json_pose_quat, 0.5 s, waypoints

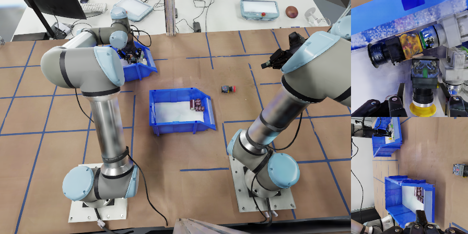R 471 -419 256, 0 86 -50, 0 -50 -86, 0. L 729 246 65, -1 0 -100, -4 -100 0, 45. Camera -127 18 952, 46 -1 -89, -6 -100 -2
{"right": {"position": [0.471, -0.419, 0.256], "rotation": [0.499, -0.867, 0.001, 0.002], "gripper": 0.000}, "left": {"position": [0.729, 0.246, 0.065], "rotation": [0.002, -1.000, 0.020, 0.004], "gripper": 0.045}}

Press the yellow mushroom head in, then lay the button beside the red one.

{"right": {"position": [0.471, -0.419, 0.257], "rotation": [0.499, -0.867, 0.002, 0.001]}, "left": {"position": [0.729, 0.252, 0.049], "rotation": [0.002, -1.000, 0.020, 0.003], "gripper": 0.046}}
